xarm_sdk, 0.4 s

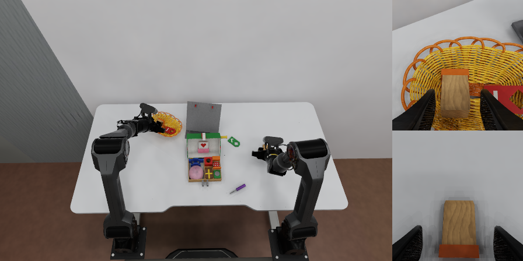R 376 -290 32, 70 -9 -70, -13 -99 0, 57. L 508 238 70, 64 -31 -70, -44 -90 0, 42. Camera -156 42 1027, 54 0 -84, 1 -100 0
right.set_servo_cartesian([375.7, -289.8, 31.8, -179.9, -45.3, -7.5])
right.set_gripper_position(483)
left.set_servo_cartesian([508.0, 238.4, 69.7, -179.7, -45.5, -26.1])
left.set_gripper_position(360)

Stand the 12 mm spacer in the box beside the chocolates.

right.set_servo_cartesian([380.9, -292.0, 29.3, -179.7, -45.7, -8.1])
left.set_servo_cartesian([508.2, 238.5, 69.7, -179.8, -45.4, -26.0])
left.set_gripper_position(365)
